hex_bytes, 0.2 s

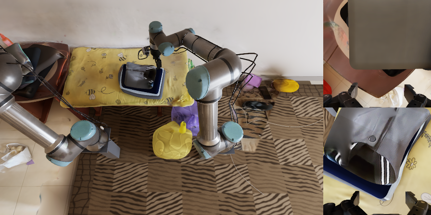R -35 964 793, -1 100 1, -30 -1 95, 88. L -1091 819 669, 0 100 1, 65 1 -76, 87. Camera 1168, 0 91 42, 100 0 0

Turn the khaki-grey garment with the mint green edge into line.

80080080080080080001480080288B800800800013
